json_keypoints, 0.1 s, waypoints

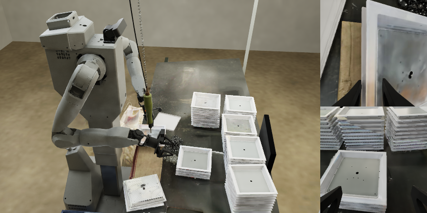R 451 -240 209, 94 1 -34, 1 -100 -1, 89. L 288 162 59, 35 -43 -83, 3 -88 47, 27. Camera 506 -1479 1349, -8 82 -56, 100 10 0
{"right": {"points": [338.5, -241.4, 250.4, 450.7, -185.4, 209.8, 451.6, -294.4, 208.3]}, "left": {"points": [245.8, 213.3, 158.5, 289.1, 141.1, 69.8, 287.6, 182.4, 47.9]}}

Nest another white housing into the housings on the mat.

{"right": {"points": [339.5, -241.4, 252.4, 451.7, -185.4, 211.8, 452.6, -294.4, 210.3]}, "left": {"points": [246.8, 219.6, 177.7, 290.8, 146.6, 89.3, 289.0, 192.4, 65.7]}}
